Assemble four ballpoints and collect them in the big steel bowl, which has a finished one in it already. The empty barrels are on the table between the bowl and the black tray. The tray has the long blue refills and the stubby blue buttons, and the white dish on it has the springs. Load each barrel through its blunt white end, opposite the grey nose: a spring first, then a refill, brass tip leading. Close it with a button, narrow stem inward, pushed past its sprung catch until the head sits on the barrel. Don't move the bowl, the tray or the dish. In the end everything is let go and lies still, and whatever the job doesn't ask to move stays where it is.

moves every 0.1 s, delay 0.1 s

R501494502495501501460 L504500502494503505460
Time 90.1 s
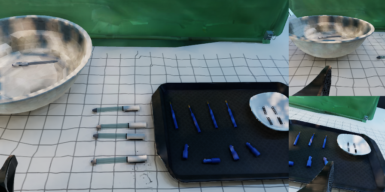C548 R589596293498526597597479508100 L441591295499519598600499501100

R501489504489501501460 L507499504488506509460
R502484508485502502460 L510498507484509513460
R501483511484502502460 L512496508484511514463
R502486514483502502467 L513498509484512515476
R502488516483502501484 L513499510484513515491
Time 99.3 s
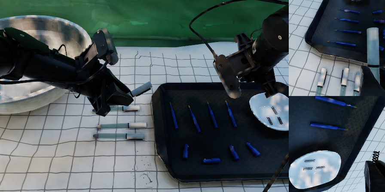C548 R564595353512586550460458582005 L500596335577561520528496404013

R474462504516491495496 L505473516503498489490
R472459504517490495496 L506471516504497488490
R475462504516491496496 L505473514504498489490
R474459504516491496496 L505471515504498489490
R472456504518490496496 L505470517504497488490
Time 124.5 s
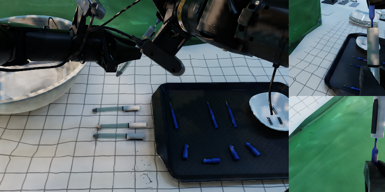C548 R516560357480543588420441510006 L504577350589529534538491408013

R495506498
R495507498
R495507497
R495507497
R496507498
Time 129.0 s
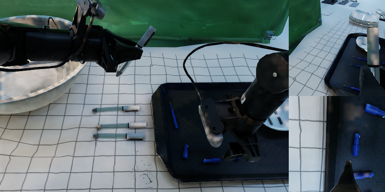C548 R552618317488599503490496599056 L504577350589529534538491408013

R502511495496502502500
R502511496496502502500
R502511495496502502500
R502510496496502502500
R501507497497501501500
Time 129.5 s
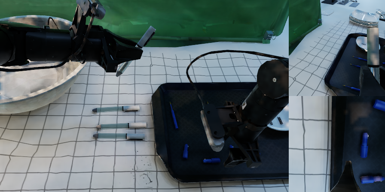C548 R553621315486599499492500600056 L504577350589529534538491408013

R500504498
R500503498
R500503498
R500503498
R500502498
hold
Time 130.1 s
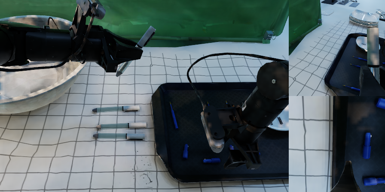C548 R553622315486599498492501600056 L504577350589529534538491408013

hold
hold
R498504498500501500472
R496507498500502500472
R494509498500502500485
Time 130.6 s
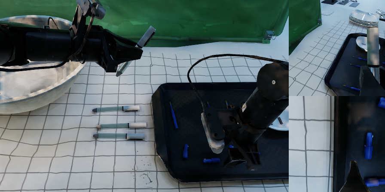C548 R553623315486599498493501600031 L504577350589529534538491408013

R492509499
R493513499
R495516499
R496514500
R496510500
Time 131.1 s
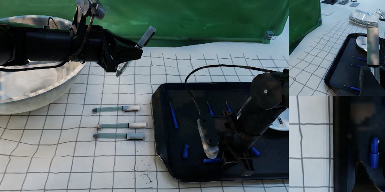C548 R552629314486599497496502600029 L504577350589529534538491408013

R496506500
R497506499
R497506499
R498506498
R498505498500499500471
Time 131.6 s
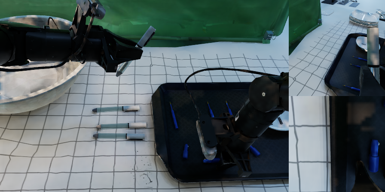C548 R552629315485599498496501600029 L504577350589529534538491408013

R498505497500499500471
R499505495498499499486
R499505494498499499491
R499505495498499499491
R500505495498499499491
R499482496499498499491
R499459497500498499491
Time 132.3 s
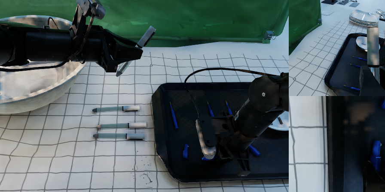C548 R551629315484599499495500600010 L504577350589529534538491408013

R496446507507494496491
R493439521515491495491
R492444527520489494491
R493448528522488493491
R493450528522488493491
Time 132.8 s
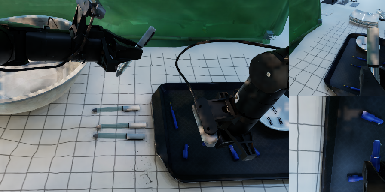C548 R548612320491599512481487597010 L504577350589529534538491408013

R493449529522488493491
R493448529522489493491
R493448529523489494491
R493447529523489494491
R493447529523488494491
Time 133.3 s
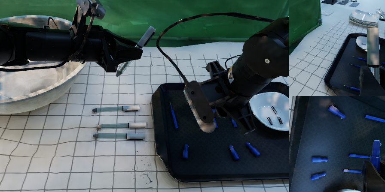C548 R544598330496593536462466586010 L504577350589529534538491408013

R492445529524488494491
R492444529524487495491
R490443530525487495491
R488442530525487495491
R485441529525487495491
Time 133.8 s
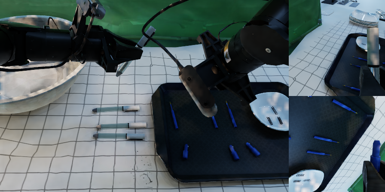C548 R540583340497581558443451565010 L504577350589529534538491408013

R483440529525487495491
R481441528525487495491
R478443528524487495491
R475444527524487495491
R473444527524487495491
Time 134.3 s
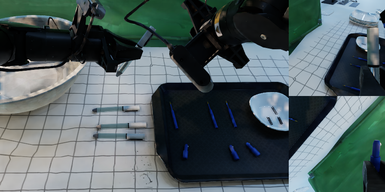C548 R531566351490563577428442538010 L504577350589529534538491408013

R471443526524487495491
R469443525523487495491
R476461515517491497491
R485478505511495500491
R492490499506499502491
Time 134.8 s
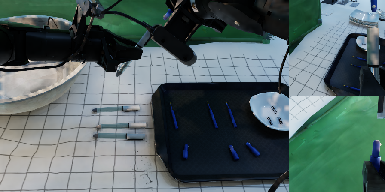C548 R520556359481546587419443512010 L504577350589529534538491408013

R495493498505500503491
R497493499504500503491
R497492499504500503491
R497491499504500503491
R497491498504500503491
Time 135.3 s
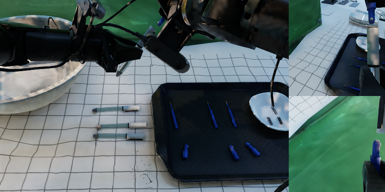C548 R518559358481545587419442512010 L504577350589529534538491408013

R497490499504500503491
R498488500504500503491
R500485500503500503491
R500485500503500503491
R500485500503500502491
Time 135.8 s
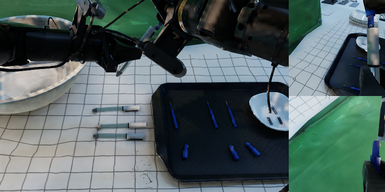C548 R517560357480545587419442512010 L504577350589529534538491408013

R500485500503500502491
R500486500503500502491
R501487500503500502491
R501489500
R501491500
R501494500
R500498500
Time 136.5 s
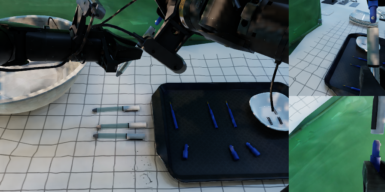C548 R517557357480542588420441510010 L504577350589529534538491408013

hold
hold
hold
hold
R499503500
R498506500
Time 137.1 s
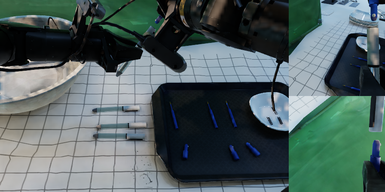C548 R517557358480542589420440510010 L504577350589529534538491408013

R499507500
R499507500
R499508500
R500507500
R500507500
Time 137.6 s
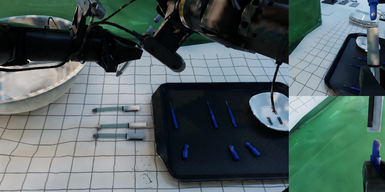C548 R517557358479541589421439509010 L504577350589529534538491408013

R500507499
R500506500
R500505500
R499503500
R499502500
hold
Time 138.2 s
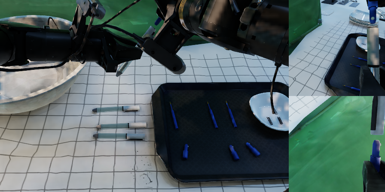C548 R517558357479542589421440510010 L504577350589529534538491408013

hold
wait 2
R500501500
R500502500
R500503500
R499503499
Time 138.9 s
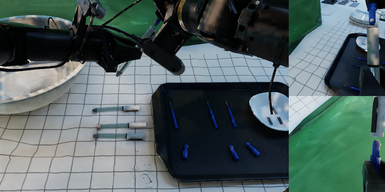C548 R517559358480542589421440510010 L504577350589529534538491408013

R498504499
R497504499
R497504499
R497503498
R497502498
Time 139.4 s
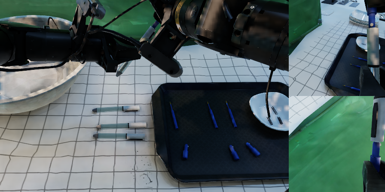C548 R516560357479542589421440510010 L504577350589529534538491408013

R498502498
R499502499
R499502499
R499502499
R499502499
R499502499
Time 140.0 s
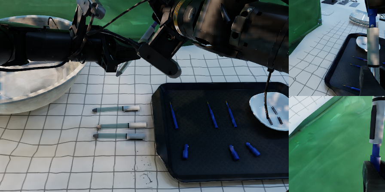C548 R515560357480541589420440510010 L504577350589529534538491408013

hold
hold
R498504499
R497506498
R495509498
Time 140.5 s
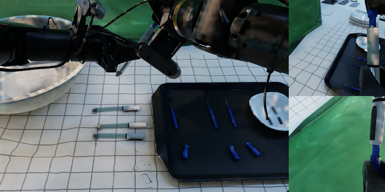C548 R515560357480541589421440510010 L504577350589529535539491408013

R493510497
R493508497
R495506498
R497505499
R497505499
